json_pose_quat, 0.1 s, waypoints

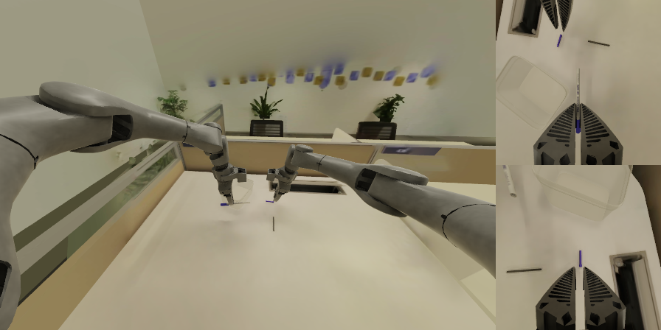R 650 -132 50, 16 16 -97, 97 -20 13, 18. L 558 112 116, 9 -9 -99, -99 -10 -8, 8. Base. Camera 47 26 672, 84 0 -54, 0 -100 -1
{"right": {"position": [0.650, -0.132, 0.050], "rotation": [0.010, -0.764, -0.634, -0.116], "gripper": 0.018}, "left": {"position": [0.558, 0.112, 0.116], "rotation": [0.002, 0.739, -0.670, 0.063], "gripper": 0.008}, "base": [0.000, 0.000, 0.000]}

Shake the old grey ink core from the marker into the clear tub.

{"right": {"position": [0.650, -0.137, 0.059], "rotation": [0.004, -0.768, -0.630, -0.117], "gripper": 0.019}, "left": {"position": [0.575, 0.118, 0.119], "rotation": [-0.010, 0.729, -0.680, 0.076], "gripper": 0.000}, "base": [-0.001, 0.000, 0.000]}
